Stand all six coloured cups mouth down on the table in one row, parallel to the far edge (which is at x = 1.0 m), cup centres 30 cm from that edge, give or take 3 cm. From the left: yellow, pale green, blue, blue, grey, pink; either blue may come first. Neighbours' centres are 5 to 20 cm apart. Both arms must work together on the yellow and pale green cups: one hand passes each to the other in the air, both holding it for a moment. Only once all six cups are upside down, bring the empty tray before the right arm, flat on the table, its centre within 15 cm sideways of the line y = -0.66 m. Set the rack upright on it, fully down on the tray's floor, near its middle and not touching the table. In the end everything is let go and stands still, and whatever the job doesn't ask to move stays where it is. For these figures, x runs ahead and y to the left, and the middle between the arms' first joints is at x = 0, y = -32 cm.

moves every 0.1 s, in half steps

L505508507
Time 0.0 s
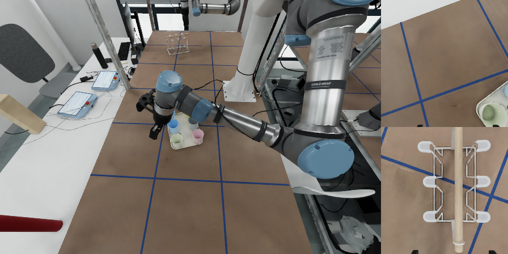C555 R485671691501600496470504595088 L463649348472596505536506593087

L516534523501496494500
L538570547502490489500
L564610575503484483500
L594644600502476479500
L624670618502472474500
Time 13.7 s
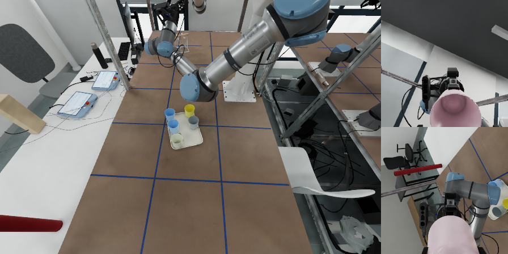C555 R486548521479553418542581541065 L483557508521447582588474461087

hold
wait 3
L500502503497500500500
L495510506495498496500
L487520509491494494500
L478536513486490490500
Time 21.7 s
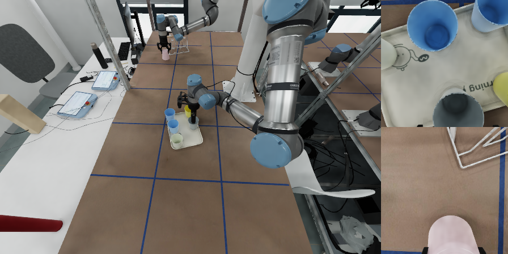C555 R432707631499600499600501497064 L505701410500600501504500600087

R508516519
R505508511
R502506506
R501504504
hold
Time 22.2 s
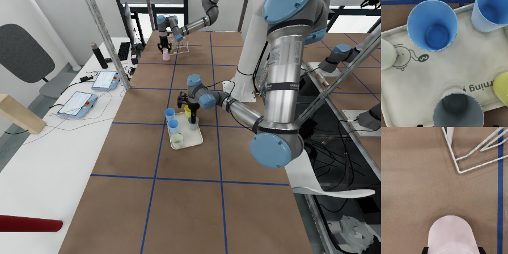C555 R433709633500600500600500496064 L505701410500600501504500600087

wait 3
R498496497
R498496497
R499498498
R499498498
hold
hold
R499504498 L498512501
R500510500 L500524503
R500516500 L498534504
R501522502 L500542507
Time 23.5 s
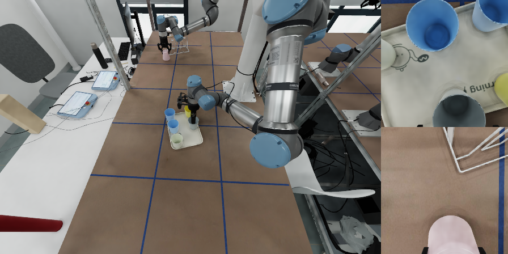C555 R433709633500600500600500496064 L505703409500600500504500600087

R504520502 L499536506
R503518500 L501538504
R503518500 L501540504
R501518502 L500544503
R501518502 L500546503
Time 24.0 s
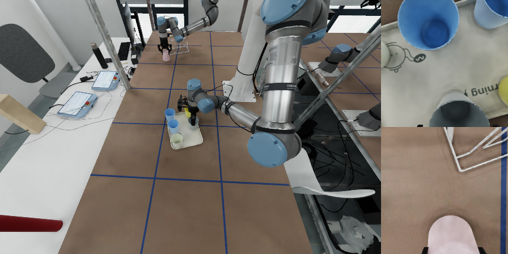C555 R433712633500600500600500496064 L505709410500600500504500600087

R502516503 L500538503
R502516503 L501538502
R502518503 L501540502
R501516502 L501536502
R501516502 L501532502
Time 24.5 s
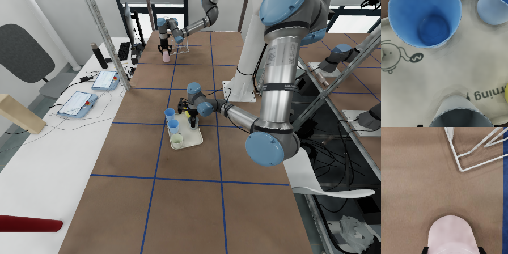C555 R433713633500600500600500496064 L505715410500600500504500600087

R501512502500500500523 L501522504500500500460
R501510502500500500523 L501512504500500500460
R503508500500500500523 L501504504500500500460
R504506502502500499523
R504506502502500499519 L501498502500500500460
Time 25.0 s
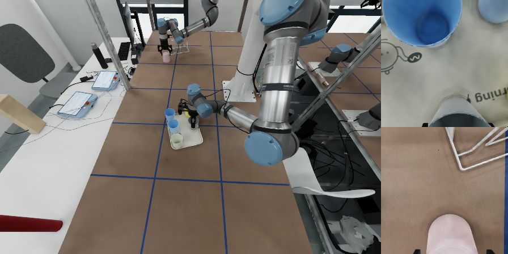C555 R433714633500600500600500496085 L505717410500600500504500600076

R502504503 L501496502500500500460
R501482502 L501476502500500500460
R500458500 L501456502
R509424482497496502500 L500428507501502502490
R515396465493494507500 L498406511504502502490
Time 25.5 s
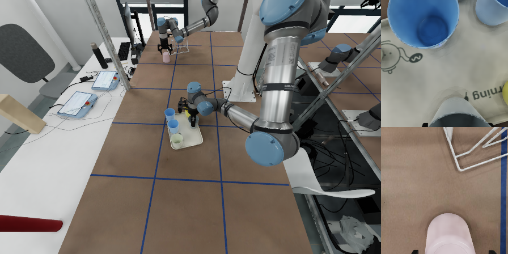C555 R434711632500600500600500497087 L505712411499600501504499600076

R527380437485486513500 L495392531515510511490
R537370413480480517500 L489382547526516521490
R544370399475474520500 L485382566537522528490
R550370390474472523500 L483382580543526534490
R550374387474470523500 L480384590547528536490
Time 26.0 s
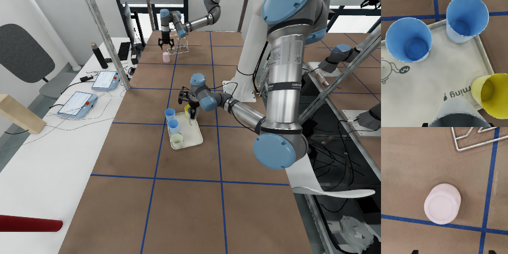C555 R439693620493599490599508506087 L503696418490598515514487598076

R552376386473470524500 L480386597548528537490
R552378386473470521500 L479388600549528539490
R554382385473468521500 L479388603551528538490
R554382385473468521500 L479388603551526538490
R554382385473468521500 L480388601551526538490
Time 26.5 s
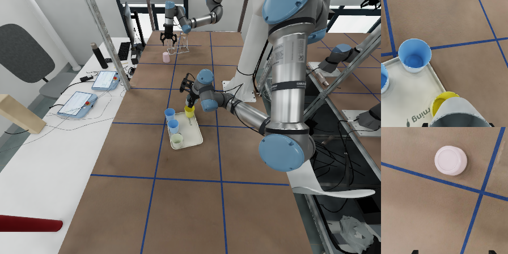C555 R447676603484595475596521520087 L500679433476588542532467589076

R554382385473468521500 L480388601551526538490
R554382385475468520500 L479390600552524537490
R554382385475468520500 L479388603552524537490
R556382385475468520500 L479388603554524536490
R556382385475468520500 L479388603554524536490
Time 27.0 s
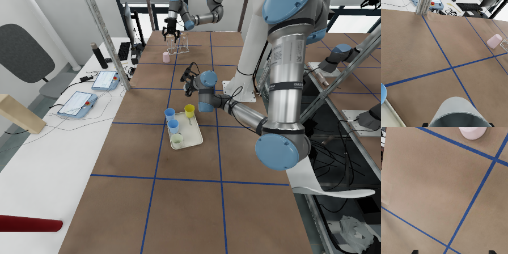C555 R454659586480589460589534531087 L497663448468567566550453572076

R555382383475468520500 L480388601554524536490
R555380383475468520500 L480388601554524536490
R555380383475466520500 L480388601554524536490
R555380383475466520500 L480388601556524534490
R555382383478466520500 L480388601556522534490
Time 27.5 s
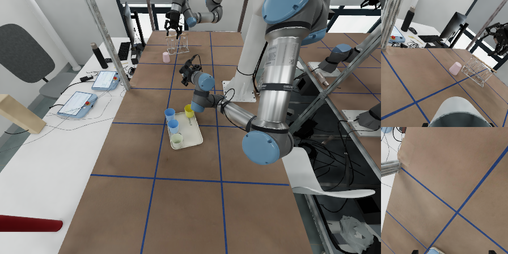C555 R462642569479581445578547540087 L494646464467540586568446550076

R555382383478466520500 L481388599556522534490
R556382385478466520500 L481388599557522533490
R556380385478466520500 L484388599557522533490
R556380385478466520500 L485388601557522533490
R556380385478466520500 L485388601556522532490
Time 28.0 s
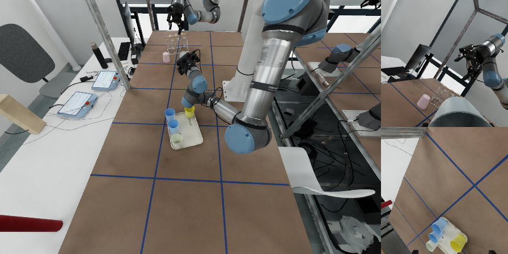C555 R470625551482572433565560547087 L490629479474507596581448526076

R556380385478464520500 L484388599558522530490
R556380385478464520500 L484388599558524530490
R558382387478464520500 L484388599558524530490
R558382387478464520500 L484388599559524529490
R556384388479466519500 L484388599558524528490
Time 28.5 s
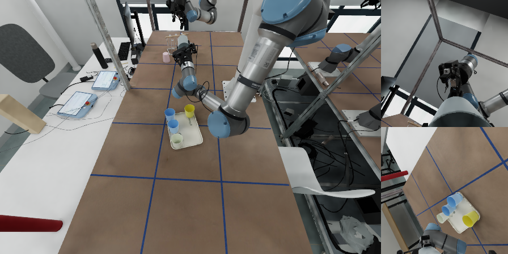C555 R478608534488562423550571550087 L488613493487475596591458501076

R553390395481468518500 L485394591554522526490
R551398401483470517500 L486400585550520523490
R542414417486474515500 L490418570543518519490
R535430432488478514500 L492432559536514516490
R524452454491486509500 L494454541524510510490
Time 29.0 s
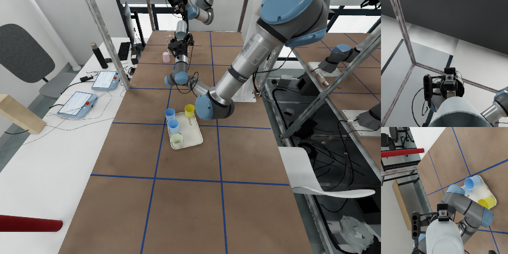C555 R484594520495555416536579549087 L486599505500451587594471483076

R515470473495490506500 L498472526515506507490
R510482486497494502500 L499484516509504503490
R505490494 L501492509
R505494497 L502496506
R502496499 L502498503
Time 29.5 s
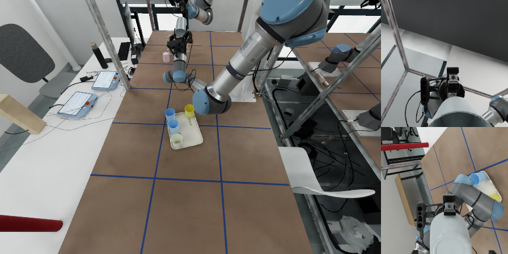C555 R486591518497553415533580549087 L485597507503447585594474480076

R503496500
hold
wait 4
R499504491 L500494510
R496510481 L499488520
R496516473501500502492 L501484526
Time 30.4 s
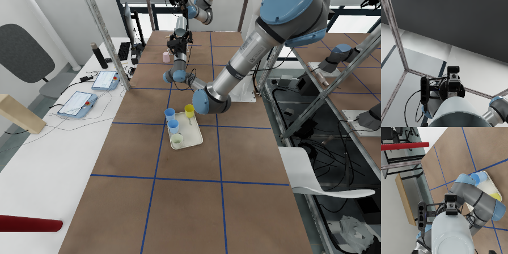C555 R486591517497553415533581549087 L485596508503447584594474480076

R496518466500500500492 L502480530
R498518472500500500485 L503484525
R498514480500500500485 L501488519
R500510486500500500486 L501492512
R499506491500500500487 L500494507
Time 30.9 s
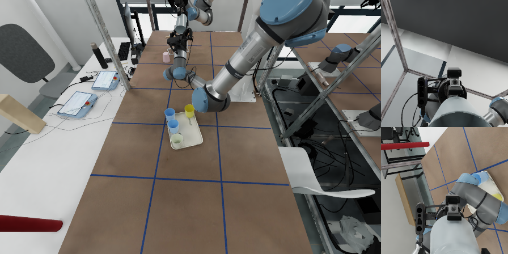C555 R486592514497553415533581549073 L486594512503447584594474480076

R500504493500500500486 L500496503
R499504496500500500487
R500504497500500500476
R499502498500500500477
R499502498500500500460
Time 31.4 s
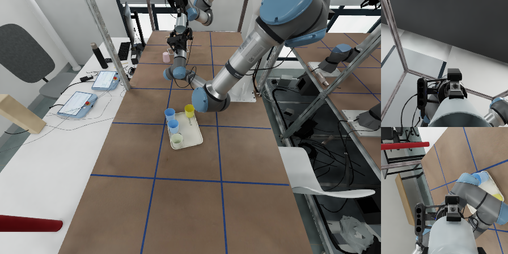C555 R486593514497553415533581549064 L486594512503446584594474480076

R500500500500500500460
R500500500500500500460 L500500500498500501514
L500500500498500501511
L500500500498500501511
L500500500498500501511
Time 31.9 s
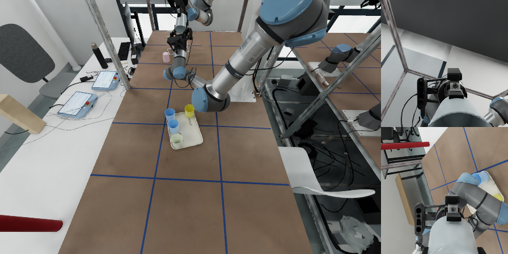C555 R486593513496553415533581549064 L486594512503447585594474480082

R500482500 L500490486500500500511
R500464500 L498480470
R500436500 L498466448
R500414503 L495458430
R500410503 L495456430
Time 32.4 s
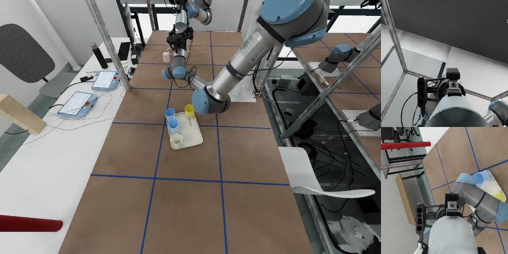C555 R486588513497553415533581549064 L486591509504447584594474479087

R501414504 L496458432
R501436504 L496470449
R500458503 L498482465
R500476503 L498490480
R500486503 L498496487
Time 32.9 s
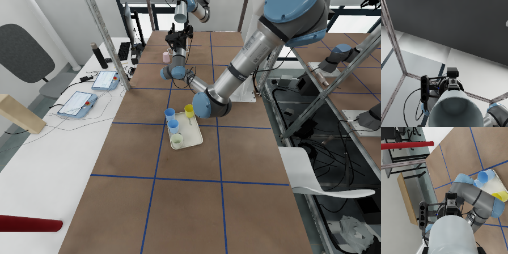C555 R486578513497553415533581549064 L485586501504446584594474479087

R500492503 L497500492
R500496503 L498502494
L499502498
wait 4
L498502504
L493506507494498499500
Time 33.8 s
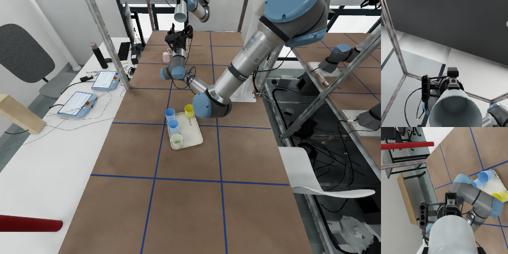C555 R486577513497553415533581549064 L485586500503447585594474480087

L486514515491494497500
L477522523484492494500
L465534530477488492500
L454546535470484489500
L441560538464480486500
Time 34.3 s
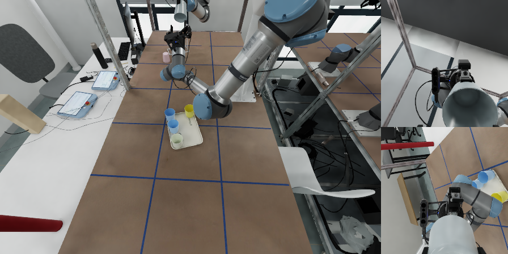C555 R486577513496553415533581549064 L481590504498455589594469487087

L431574541458478485500
L423590539451476483500
L415606535445474480500
L407622528441472478500
L402638517436470474500
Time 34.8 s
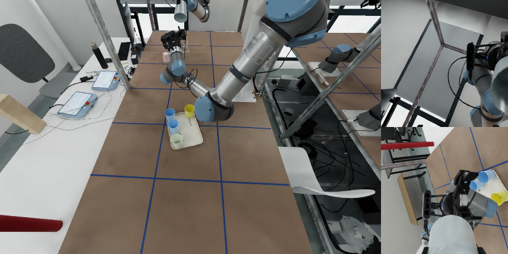C555 R486577513496553415533581549064 L471602509484476596592461505087

L399654505433468471500
L400668489431466468500
L402680471429466464500
L405688451428466463500
L413696431427466461500
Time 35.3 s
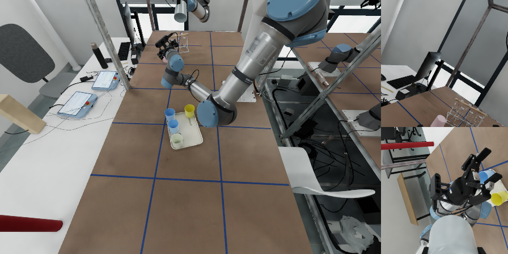C555 R486577513497553415533581549064 L455629508466519592580454539087

L421700411427464458500
L435700392426464457500
L446698374426464454500
L461694357428464453500
L475686342431464450500
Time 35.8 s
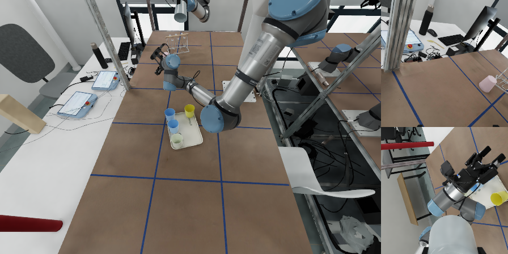C555 R486577513497553415533581549064 L445656495460556573562458566087

L492676330433464449500
L506662323437464449500
L521648320440464449500
L534634318443466450500
L543618321447466452500
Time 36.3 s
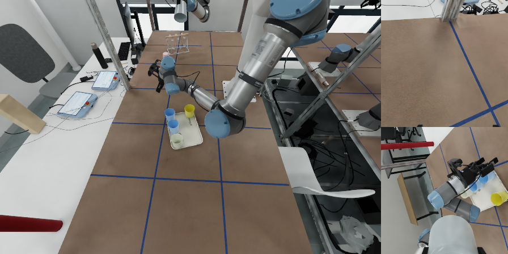C555 R486577513497553415533581549064 L445682470468585542537471588087

L552604327450468452500
L558588335455468456500
L561574346459470458500
L563560359464472462500
L560548373469474466500
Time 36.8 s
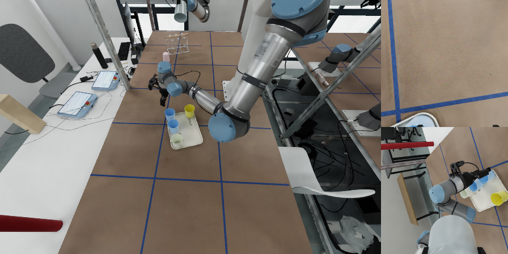C555 R486577513497553415533581549064 L453696445485598515517488598087

L555536391474478469500
L549528410477482474500
L540520428483484480500
L531512449488488486500
L519506467491492491500
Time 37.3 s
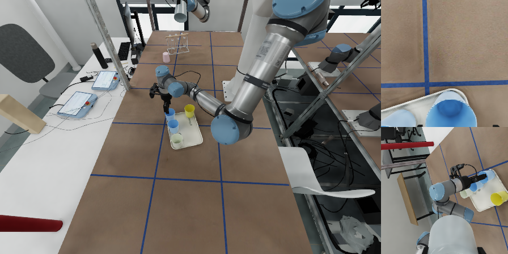C555 R486577513497553415533581549064 L460701430498600502505498600087

L511502480495496496500
L505500489
L502500496
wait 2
R472522505504508495490
R398592522515530480490
